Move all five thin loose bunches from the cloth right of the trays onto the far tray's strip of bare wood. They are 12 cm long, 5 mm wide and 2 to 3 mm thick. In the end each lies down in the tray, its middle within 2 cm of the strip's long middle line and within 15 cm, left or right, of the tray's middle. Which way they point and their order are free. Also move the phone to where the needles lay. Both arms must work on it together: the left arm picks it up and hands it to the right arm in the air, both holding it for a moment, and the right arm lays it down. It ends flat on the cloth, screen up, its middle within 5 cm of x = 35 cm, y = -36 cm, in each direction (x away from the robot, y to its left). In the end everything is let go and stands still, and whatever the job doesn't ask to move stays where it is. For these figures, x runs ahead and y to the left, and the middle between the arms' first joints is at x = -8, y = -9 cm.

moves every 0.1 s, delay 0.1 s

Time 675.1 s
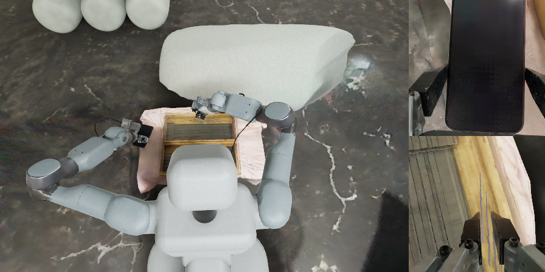C560 R481799455457585530521477595013e573695376 L405808422515587547596499471078e361695315

R501492497
R501492497
R501492498
R500496498 Le502493504
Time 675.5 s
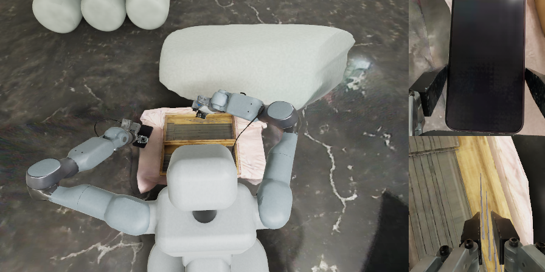C560 R482796454457585530521477595013e575693375 L405809422515587547596499471078e362694316

R499498499e498494500 Le502493504
Re497495500
hold
hold
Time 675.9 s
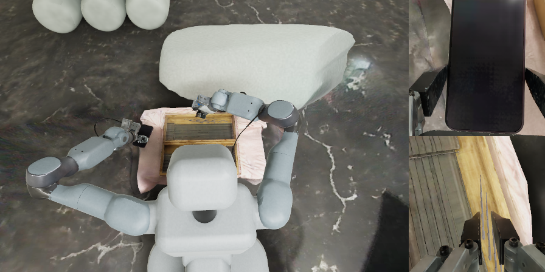C560 R482795454456585530521477595013e575691375 L406808422515587547596499471078e362693316

hold
hold
hold
R503500497501498501508 L510499501501505501490
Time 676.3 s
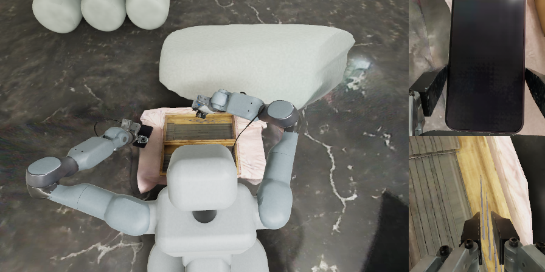C560 R482795454456585530521477595013e575691375 L405809422515587547596499471078e362693317

R506500493501496502508 L519499500502509502490
R511500489501496502513 L527498499503511502490
R512499486501496502509 L529498499503511502490
R512499485501495503514 L531499499502511502490
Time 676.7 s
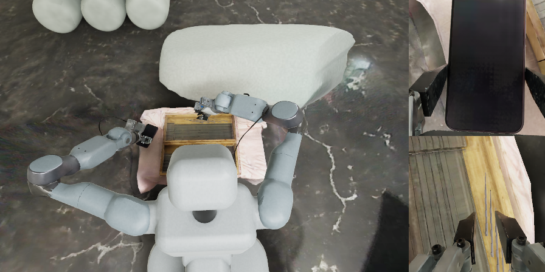C560 R484795451453583529516476596024e579691373 L413808422518586548592503460078e363692319

R512499485501495503510 L531499499502511502490
R513500484501496502514 L531499498502510502490
R512499483501496502509 L530500497502510503490
R512499484502495502513 L531500497502511503490
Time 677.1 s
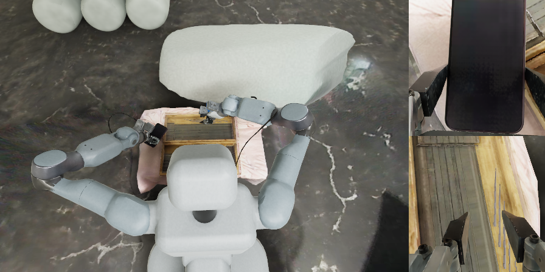C560 R489795445448581528511474596039e587690370 L425807423523585548584507447078e365691323

R512499485502495502509 L530501497502511502490
R512499485501496502513 L530501497502511502490
R512499485501496502510 L530501497502511502490
R512499484501495503514 L531500498502511502490
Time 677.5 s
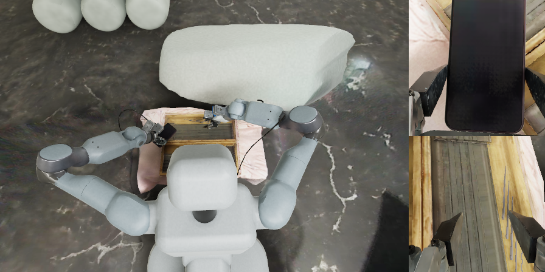C560 R493795439444578527505471596053e594689366 L437806422527584547575512435078e368690329

R512500484501495503510 L530501498502511502490
R513500484501496502513 L530500498503511502490
R512499484501496502509 L530500497503511502490
R512499484501495502513 L530500497502511502490
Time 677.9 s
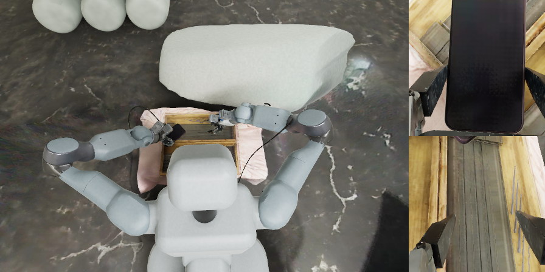C560 R498794433439576524500469595067e600689362 L449806422532583546563517424078e372689335

R513499485501495502510 L530500498502510502490
R513499485501496502514 L530499499502510502490
R512499485501496502509 L530499499502511503490
R512499484501495502513 L530499499503511502490e511504514
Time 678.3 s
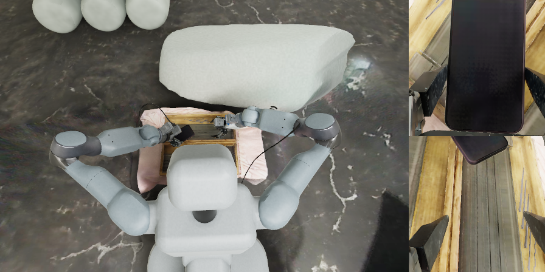C560 R503794427435573522494467594082e606689357 L461805421536583543550522416078e377688342

R512499485501495502509 L529499500503510502490e510505513
R511499488501496503514 L529500499502510502490
R509500490501496503510 L530499500503511502490
R506501494500498501506 L529498501503511502490
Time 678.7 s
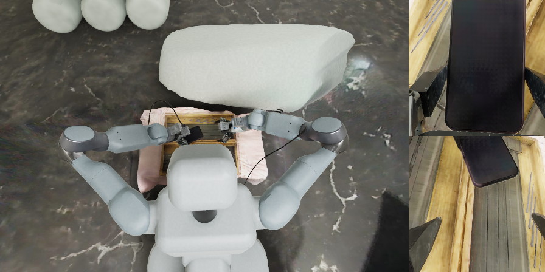C560 R506793422431570518489465593096e610689353 L473805421540582540536526411078e382688348

R502502497 L528499500502510502490
L517499501502506501490
L514499502502505501490
L514501501501505502490
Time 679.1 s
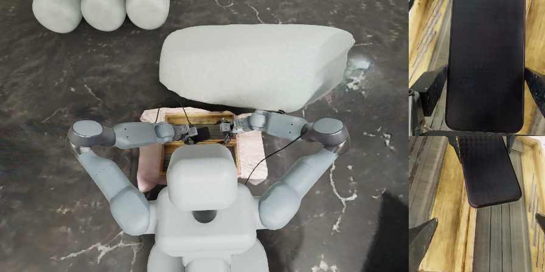C560 R507793420431570518488465593100e611689353 L483804421543582538524530408078e387687353

L516500499501505502490
L511499501501504501490e504505504
L509499501501504501490e502505503
L508500501501503500490
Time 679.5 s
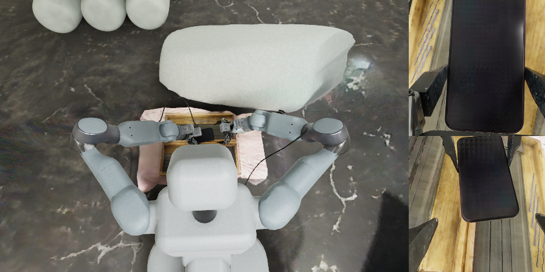C560 R507794420431570518488465593100e611689353 L488804421544582536517532407078e390687356

L508501500501504500490
L507501500501504501490
L506501501501503501490
L506500501501503501490
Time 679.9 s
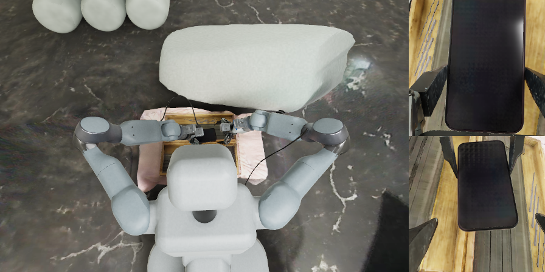C560 R507794420431570518488465593100e611689353 L491804421545582535512533406078e392688357

L503500501
hold
L499500502
hold
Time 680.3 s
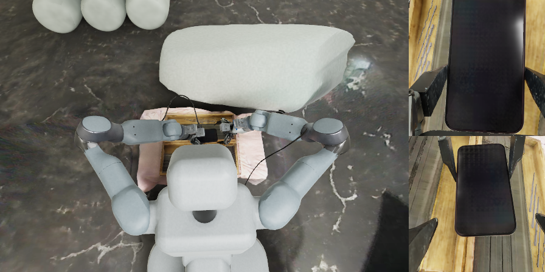C560 R507794420431570518488465593100e611689353 L493804421546582534510533406078e393688358

hold
hold
hold
R495504501
R490509503
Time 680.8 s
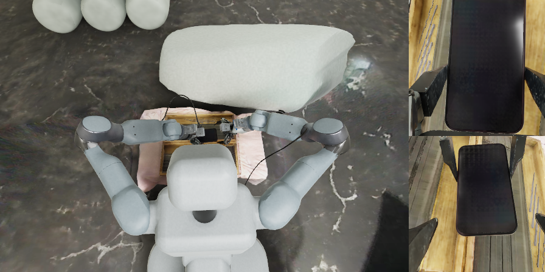C560 R507794420431570517488465593100e611690353 L493804421545582534510534406078e393688358

R488511504
R491510505
R492508505
R495506504
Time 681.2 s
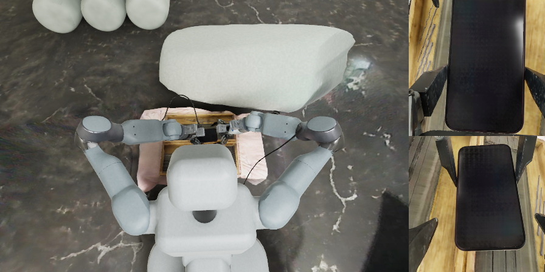C560 R503798421431570517488465593100e608691356 L493804421545582534510534406078e393688358

R496504503501500500494
R496505504500500500494
R495505504
R496505503
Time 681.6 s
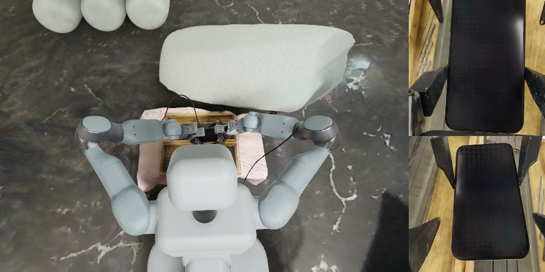C560 R500800422431570517487465593096e606693358 L493804421545582534510534406078e393688358

R497504503
R498502503501501500460
R499500503501501500460
R500500501500500500460
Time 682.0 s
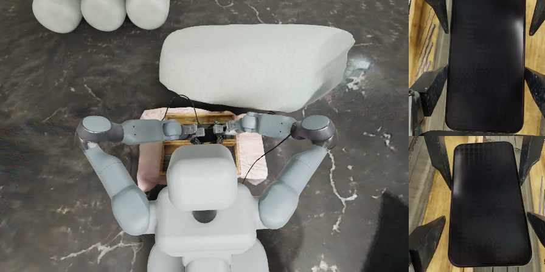C560 R499801422431570517488465593082e604694359 L493804421545582534510534406078e393688358

R500500500500500500460
R500500500500500500460
R500500500500500500460
hold
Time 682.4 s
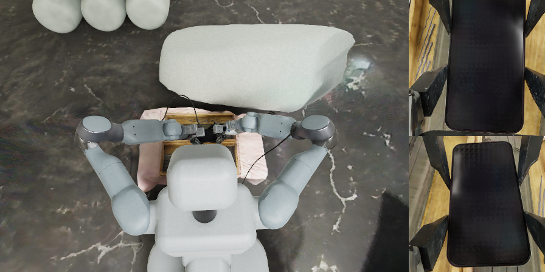C560 R499801422431570517488465593078e604694359 L492804421545582534510534406078e393688358

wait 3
L500500500500500500525
L500500499500500500525
L499499499500500500522
L499499498500500500508
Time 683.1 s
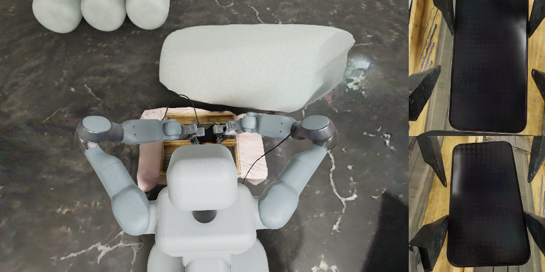C560 R499801422431570517488465593078e605694359 L493803422545582535510534407097e393687358

R508500498499507502490 L493494495
R516501495497515503490 L489488492
R523503490496518503490 L484484489
R523504486496517503490 L483482488
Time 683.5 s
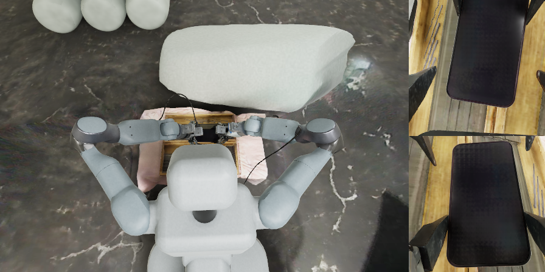C560 R504801422432569526502467594078e610694355 L490799420546582535510535407101e390685355

R525504485496517503490 L479485487
R525505485495517503490 L477487487
R525505486495517503490 L474493486
R525504487496517503490 L473496487e478502475
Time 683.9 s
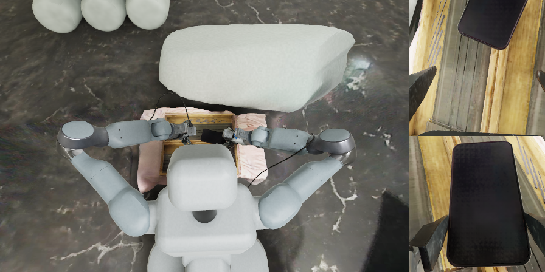C560 R515803418438568539528473592078e619696344 L481793416545582535510535407101e382681347

R525504486496517503490 L472499487e478505474
R525504486496517503490 L473498487
R525505486496517503490 L474497487
R525505486496518503490 L473498487
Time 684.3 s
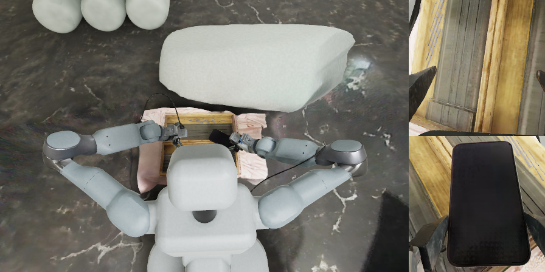C560 R526804414447568550551479583078e626698334 L470791412545582535510535407101e374682336

R525505486495518503490 L473498487
R524504486495517503490 L473498487
R525504488496517502490 L476499489
R525504488496517502490 L478499490e487510475
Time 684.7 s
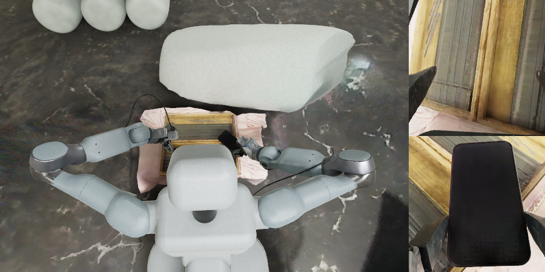C560 R538806409458569559572486568078e630699325 L459790408545582535510535407101e368682326

R524503487496517503490 L488500493e492509485
R525502488497517503490 L497501497
R525503489497517503490 L502502497
R525503489496518503490 L501503497
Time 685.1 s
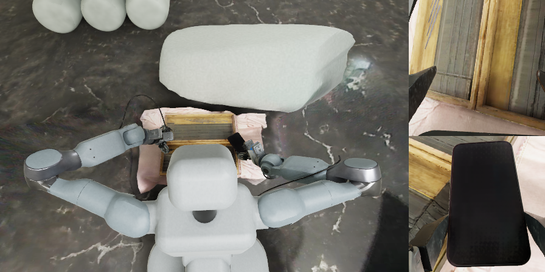C560 R549808404472572564587492548078e633700318 L455789407545582536510535407101e365684321

R525503489496518503490 L500503497
R524503490497517503490 L500503497
R521509491498514502490 L500502497
R518514493498511502490 L500501498
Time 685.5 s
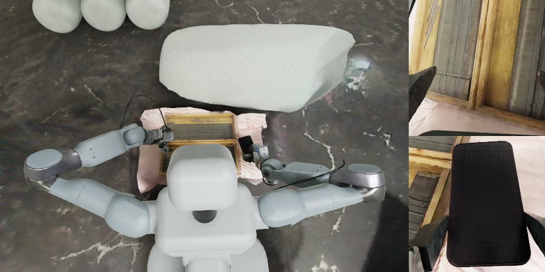C560 R559810400485574566597498525078e634701314 L455789407545582535510535407101e365684321

R512519495498506501490
R509520497
R506516498
R504514499
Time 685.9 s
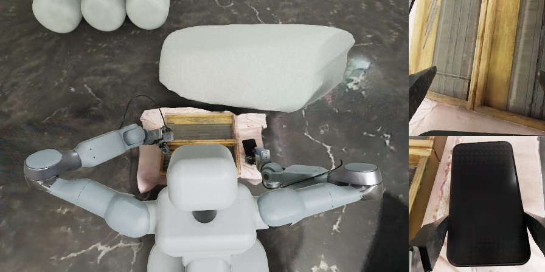C560 R563816398489575566598499517078e633702316 L455789407545582535510534407101e365684321

R503512500
R502511500
R502509499
R502508499
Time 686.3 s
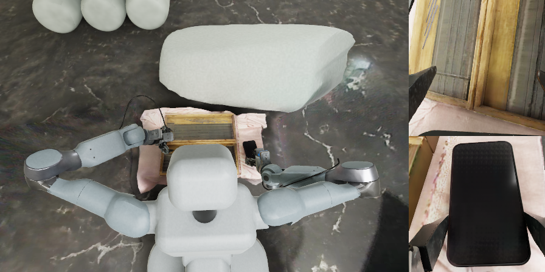C560 R564820398489575565599499517078e633703318 L455789406545582535510534407101e365684321

R502508500
R501509500
R501507500
R502504499
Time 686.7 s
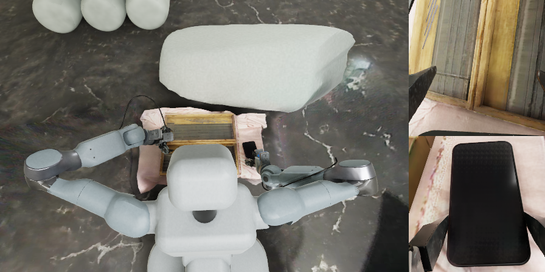C560 R564822398489575566598499517078e632704320 L455789406545582535510534407101e365684321

R502503499
R502503499
R502503499
R502503498
R502502498
R502502498
R501502498
R501502498500500500518
R501501498500500500518
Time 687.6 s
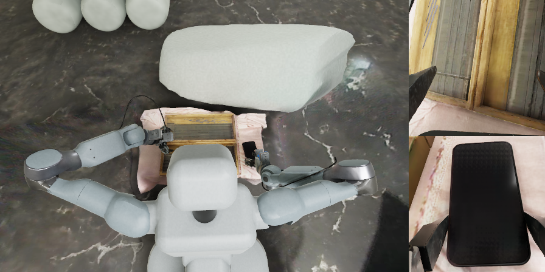C560 R564823398489574566598499518078e632704320 L455789406545582535510534407101e365684321

R501501498499500500516
R500497501500500500506
R499487501
R499478499
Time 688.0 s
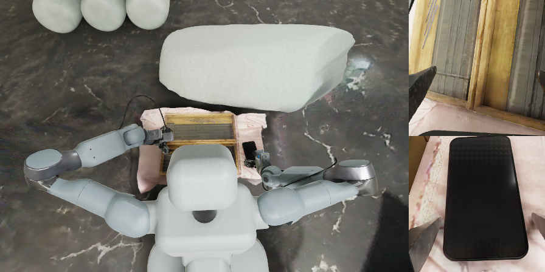C560 R565823397489575565598499517094e632704319 L455789406545582535510534407101e365684321

R498465496
R498456493
R496458494
R495465495
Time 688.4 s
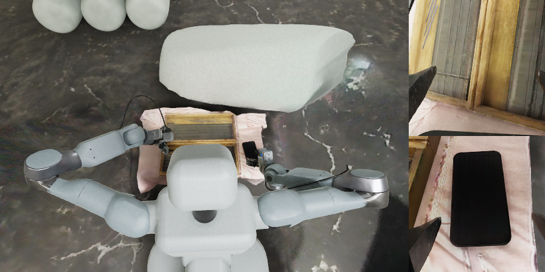C560 R566812393490576564598499517094e635700308 L455789406545582535510534407101e365684321

R496479498
R497489502
R497495503
R497495503
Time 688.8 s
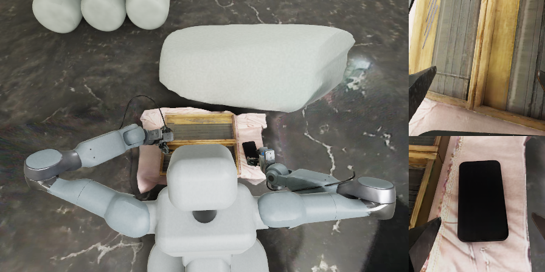C560 R566806392489575565598499517094e636699300 L455789406545582535510534407101e365684321

R497496503
R498496503
R498497502
R499498501
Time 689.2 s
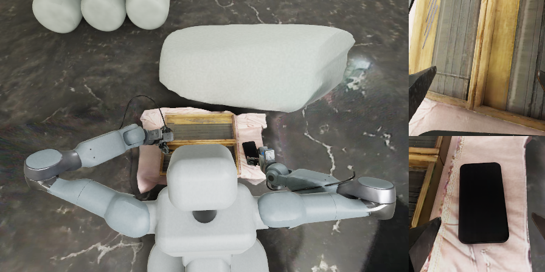C560 R565805392489575565598499517094e636699300 L455789406545582535510534407101e365684321

hold
hold
hold
hold
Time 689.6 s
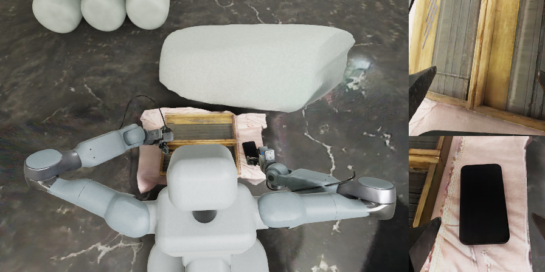C560 R565805393489575565598499518094e636699300 L455789406545582535510534407101e365684321

hold
hold
hold
hold
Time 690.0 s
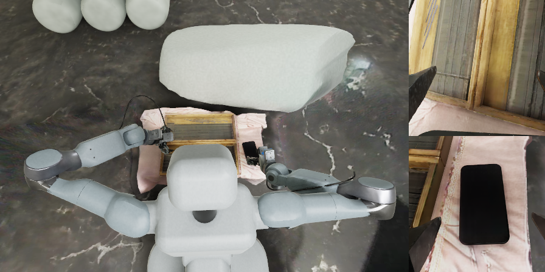C560 R565805393489575566598499518094e636699300 L455789406545582535510534407101e365684321

hold
hold
hold
hold
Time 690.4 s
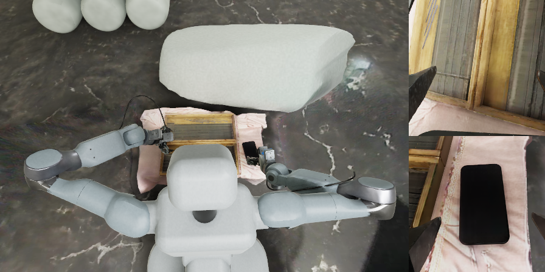C560 R565805393489575566598499518094e636699300 L455789406545582535510534407101e365684321

done
